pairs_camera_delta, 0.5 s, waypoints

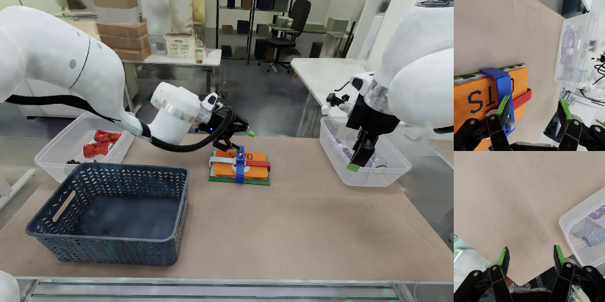R 329 19 576, 4 68 73, 50 -64 58, 70. L 69 -32 805, 84 41 36, 54 -68 -49, 70. Camera 555, 5 -79 -61

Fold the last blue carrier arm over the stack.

R: position x=+0 y=+0 z=+0 grip=-1 | L: position x=-1 y=+8 z=+3 rotation rx=+0.2 ry=+0.0 rz=+0.1 grip=-1
